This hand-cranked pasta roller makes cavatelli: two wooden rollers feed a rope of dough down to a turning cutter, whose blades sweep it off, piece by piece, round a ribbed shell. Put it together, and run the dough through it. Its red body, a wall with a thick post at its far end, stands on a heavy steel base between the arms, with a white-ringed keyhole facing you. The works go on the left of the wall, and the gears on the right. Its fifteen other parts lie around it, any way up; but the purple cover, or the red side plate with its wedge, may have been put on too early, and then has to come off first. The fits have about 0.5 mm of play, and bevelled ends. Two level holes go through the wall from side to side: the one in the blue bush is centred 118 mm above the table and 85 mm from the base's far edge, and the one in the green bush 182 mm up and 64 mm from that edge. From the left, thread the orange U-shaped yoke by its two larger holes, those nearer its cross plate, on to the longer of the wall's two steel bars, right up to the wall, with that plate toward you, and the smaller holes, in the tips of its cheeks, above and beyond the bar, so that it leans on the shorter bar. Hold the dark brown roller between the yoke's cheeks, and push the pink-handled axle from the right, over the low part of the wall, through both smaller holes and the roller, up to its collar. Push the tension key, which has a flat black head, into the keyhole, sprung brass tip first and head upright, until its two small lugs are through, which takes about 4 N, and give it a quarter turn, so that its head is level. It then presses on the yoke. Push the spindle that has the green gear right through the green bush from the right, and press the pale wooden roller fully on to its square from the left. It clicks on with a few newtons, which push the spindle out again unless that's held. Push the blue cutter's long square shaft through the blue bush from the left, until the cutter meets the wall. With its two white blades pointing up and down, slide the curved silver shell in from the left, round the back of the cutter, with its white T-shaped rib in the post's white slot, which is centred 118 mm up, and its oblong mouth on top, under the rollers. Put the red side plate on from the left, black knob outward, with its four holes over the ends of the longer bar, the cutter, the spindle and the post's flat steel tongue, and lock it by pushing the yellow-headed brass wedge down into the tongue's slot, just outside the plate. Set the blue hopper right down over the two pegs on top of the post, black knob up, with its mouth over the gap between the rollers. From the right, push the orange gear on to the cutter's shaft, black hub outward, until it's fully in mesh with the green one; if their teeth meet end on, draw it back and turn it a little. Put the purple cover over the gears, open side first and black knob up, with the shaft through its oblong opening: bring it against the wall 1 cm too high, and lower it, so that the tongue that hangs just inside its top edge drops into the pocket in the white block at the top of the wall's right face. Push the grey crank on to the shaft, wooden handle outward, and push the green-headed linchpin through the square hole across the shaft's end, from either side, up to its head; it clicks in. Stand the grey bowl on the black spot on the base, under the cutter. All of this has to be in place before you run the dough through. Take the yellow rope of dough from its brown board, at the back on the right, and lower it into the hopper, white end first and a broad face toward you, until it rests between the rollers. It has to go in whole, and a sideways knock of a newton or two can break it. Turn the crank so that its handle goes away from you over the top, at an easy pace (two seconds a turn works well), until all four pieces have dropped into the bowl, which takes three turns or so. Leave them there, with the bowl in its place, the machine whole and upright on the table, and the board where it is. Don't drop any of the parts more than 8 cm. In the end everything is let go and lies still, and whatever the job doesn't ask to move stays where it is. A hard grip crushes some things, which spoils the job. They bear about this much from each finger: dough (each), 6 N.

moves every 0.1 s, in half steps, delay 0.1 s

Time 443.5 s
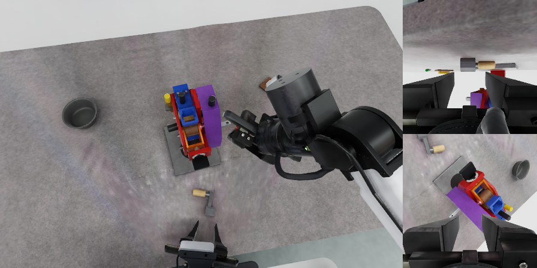C568 R515624297454584528421447529030 L503685263515547587402499517042

R511488452468516522505
R511490452466516523505
R511490454465516521500
R511490454467516520500
R509490455469514519500
